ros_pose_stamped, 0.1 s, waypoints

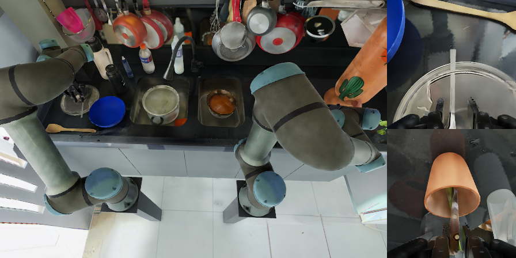R 399 -513 130, 58 41 -70, -51 86 7, 17. L 494 634 42, -32 -6 -95, -20 98 0, 32. Camera -175 -47 972, 47 3 -88, 4 -100 -2
right_pose: {position: {x: 0.3990, y: -0.5132, z: 0.1300}, orientation: {x: -0.233, y: 0.893, z: 0.134, w: 0.362}}
right_gripper: {position: 0.0174}
left_pose: {position: {x: 0.4944, y: 0.6342, z: 0.0422}, orientation: {x: 0.098, y: -0.982, z: 0.017, w: 0.163}}
left_gripper: {position: 0.0318}

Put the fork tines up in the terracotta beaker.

right_pose: {position: {x: 0.3958, y: -0.5143, z: 0.0915}, orientation: {x: -0.226, y: 0.898, z: 0.129, w: 0.355}}
right_gripper: {position: 0.0001}
left_pose: {position: {x: 0.5004, y: 0.6319, z: 0.0218}, orientation: {x: 0.098, y: -0.982, z: 0.017, w: 0.163}}
left_gripper: {position: 0.0321}
